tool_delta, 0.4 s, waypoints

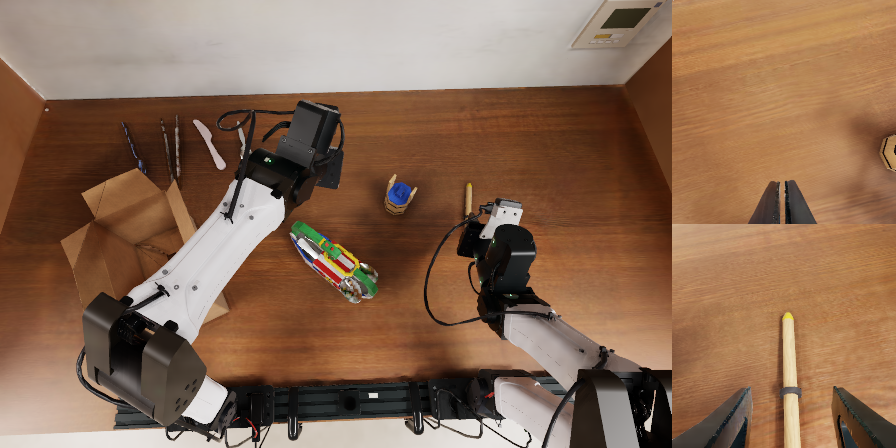R 307 702 284, 16 51 85, 98 1 -19, 40. L -27 589 363, 15 77 62, 98 -2 -21, 4. Camera 793, 0 93 36, 100 0 0

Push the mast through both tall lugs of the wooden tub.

R482500502503495499501 L489566499477506530501
